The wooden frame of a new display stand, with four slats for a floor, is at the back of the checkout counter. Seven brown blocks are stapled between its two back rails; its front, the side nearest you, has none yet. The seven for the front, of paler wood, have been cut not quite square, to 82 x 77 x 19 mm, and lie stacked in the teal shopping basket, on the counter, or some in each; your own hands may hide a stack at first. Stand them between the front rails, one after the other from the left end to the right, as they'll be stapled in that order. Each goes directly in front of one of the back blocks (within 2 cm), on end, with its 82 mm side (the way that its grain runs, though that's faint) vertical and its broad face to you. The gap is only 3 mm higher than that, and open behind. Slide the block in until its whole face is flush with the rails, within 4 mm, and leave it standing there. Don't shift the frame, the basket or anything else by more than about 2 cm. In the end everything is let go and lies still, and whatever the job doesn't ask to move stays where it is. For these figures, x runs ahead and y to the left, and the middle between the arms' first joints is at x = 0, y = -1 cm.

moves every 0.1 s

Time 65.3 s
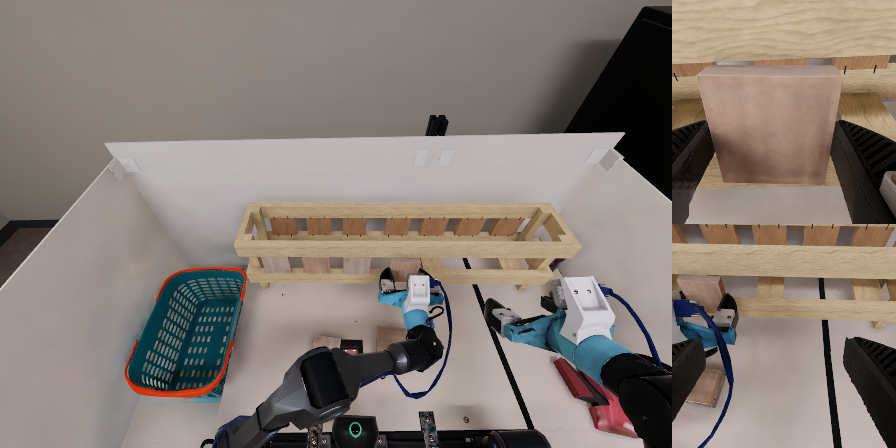C548 R589632321495561579600501506095 L548677369502524597600505497076

L503495500500500497490
L502497501
L502497502500500498490
L502498504
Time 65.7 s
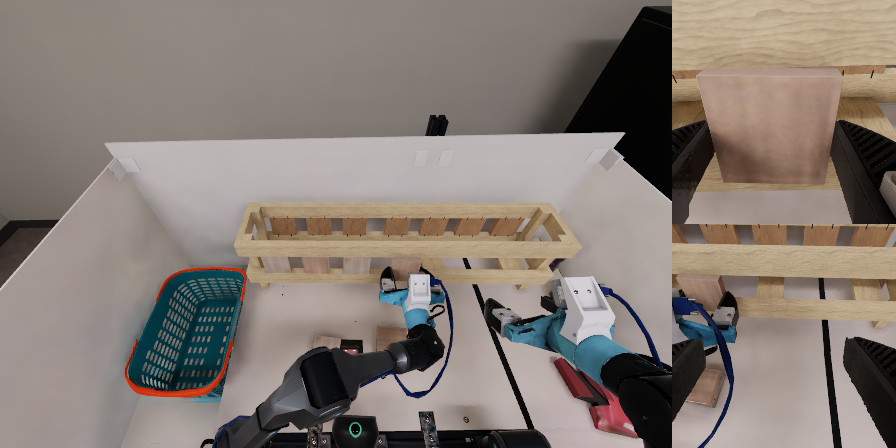C548 R589632321495561579600501506095 L548676370502523597600503497076

L502498506500499497490
L502499508501499497490
L502499509
L501501509503499499490
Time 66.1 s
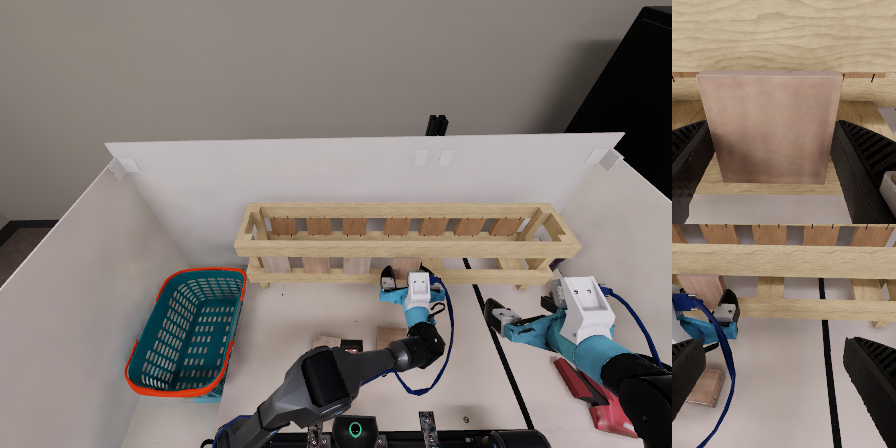C548 R589632321495561579600501506095 L548676371501523597600501498076

L502502510505499499490
L502503509508499499490
L501504508510499500490
L500504506508500500490
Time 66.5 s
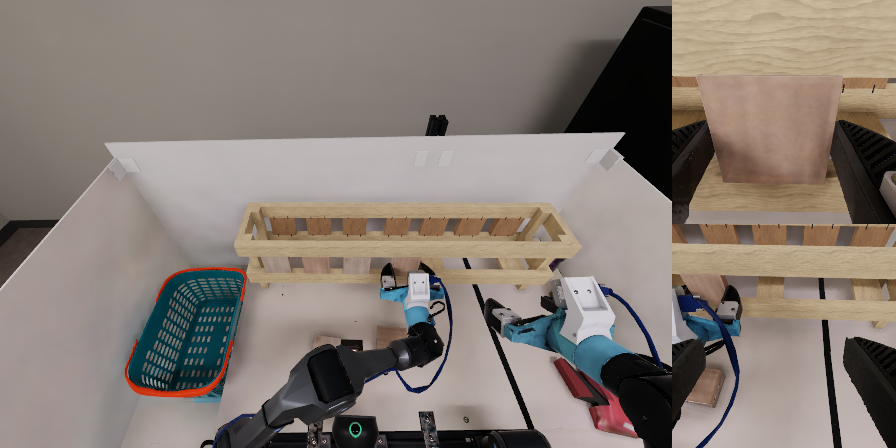C548 R589632321495561579600501506095 L549676374501515599600500499076

L500505504506500500490
L499505502504500500490
L499505501
L499505501
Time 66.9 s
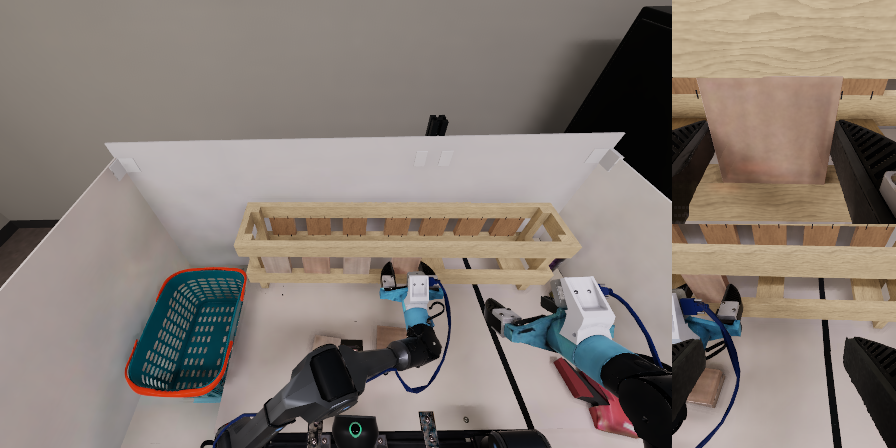C548 R589632321495561579600501506095 L549676374502511599600500498076

L499505500
L499505500
L499505500
L499504500
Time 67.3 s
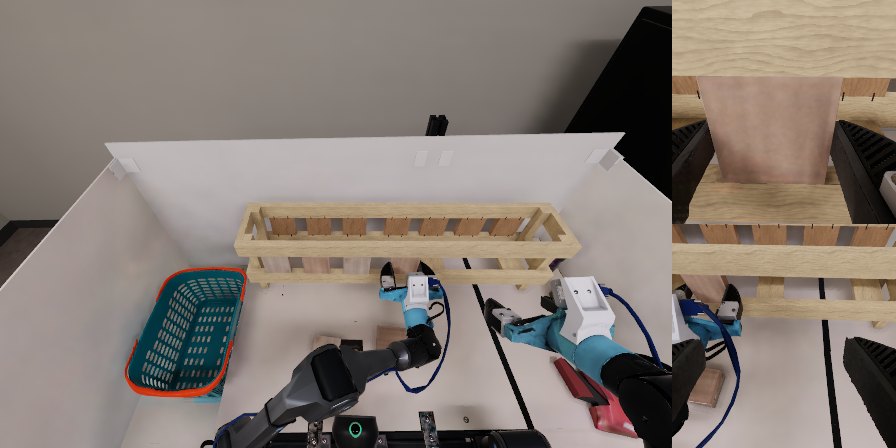C548 R589632321495561579600501506095 L549676374501510599600500499076

L500504500
L500503500
hold
hold
L500501500499500500514
